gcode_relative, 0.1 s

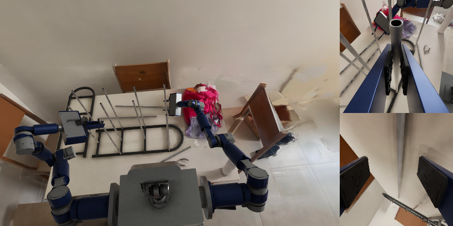R 701 -49 46, 49 51 -71, -86 14 -49, 60. L 368 272 412, 34 -75 -57, -91 -41 0, 9. Camera -122 -44 1228, 54 -2 -84, -8 -100 -3

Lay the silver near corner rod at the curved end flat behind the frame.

T2 G91 G1 X0.0 Y0.0 Z0.0 A0.0 B0.0 C0.0 S0.0
